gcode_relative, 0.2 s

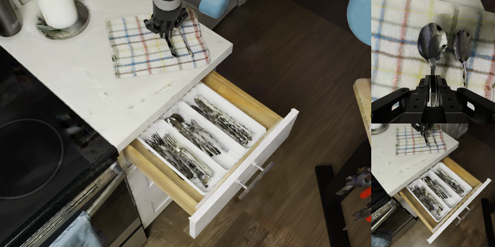R 769 -360 55, 8 -21 -97, -92 -38 0, 8. Camera 715 465 877, 0 -52 -85, -100 1 -1

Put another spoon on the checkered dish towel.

G91 G1 X0.6 Y-0.9 Z-10.6 A0.0 B0.0 C0.0 S0.0
